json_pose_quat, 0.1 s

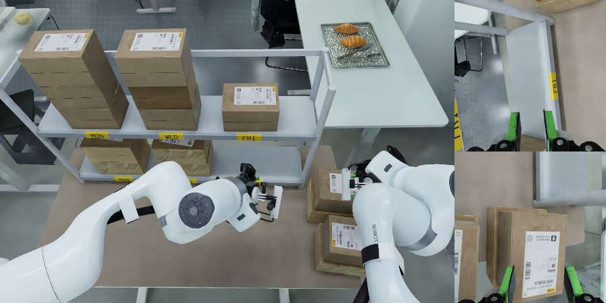R 403 -526 330, 46 23 -86, 88 -2 47, 48. L 411 -238 338, 56 -36 -74, -78 8 -63, 23. Camera -7 -210 1118, 56 6 -82, 2 -100 -6
{"right": {"position": [0.403, -0.526, 0.330], "rotation": [0.088, 0.669, 0.693, 0.254], "gripper": 0.048}, "left": {"position": [0.411, -0.238, 0.338], "rotation": [0.113, -0.586, 0.727, -0.339], "gripper": 0.023}}

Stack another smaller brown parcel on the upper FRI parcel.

{"right": {"position": [0.363, -0.571, 0.304], "rotation": [0.058, 0.688, 0.683, 0.239], "gripper": 0.053}, "left": {"position": [0.371, -0.285, 0.310], "rotation": [0.078, -0.584, 0.734, -0.338], "gripper": 0.012}}
